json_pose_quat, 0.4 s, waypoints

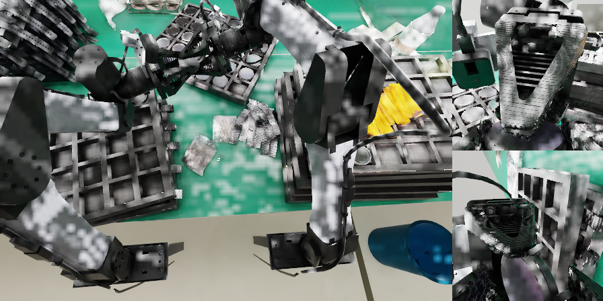R 437 46 183, -15 93 -35, 8 -34 -94, 57. L 432 54 187, 38 -92 5, -92 -38 1, 49. Camera 51 -2 547, 38 -6 -92, -7 -100 3
{"right": {"position": [0.437, 0.046, 0.183], "rotation": [0.571, -0.817, -0.076, 0.037], "gripper": 0.057}, "left": {"position": [0.432, 0.054, 0.187], "rotation": [0.403, 0.576, -0.381, 0.601], "gripper": 0.049}}

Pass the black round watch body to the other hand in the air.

{"right": {"rotation": [0.570, -0.817, -0.075, 0.038], "gripper": 0.056}, "left": {"position": [0.433, 0.054, 0.189], "rotation": [0.399, 0.577, -0.381, 0.602], "gripper": 0.046}}
